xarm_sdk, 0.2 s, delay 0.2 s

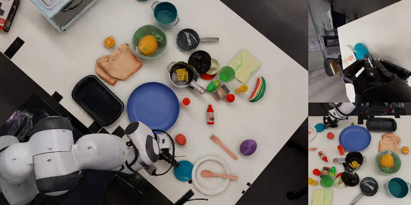R 391 -454 19, 0 -72 -70, 0 70 -72, 15. Camera 415 -299 1410, 9 8 -99, 66 -75 0
arm.set_servo_cartesian([391.2, -454.3, 18.6, -134.2, 0.0, 179.8])
arm.set_gripper_position(141)

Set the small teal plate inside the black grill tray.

arm.set_servo_cartesian([392.3, -467.3, 14.0, -135.0, 0.3, 179.7])
arm.set_gripper_position(142)
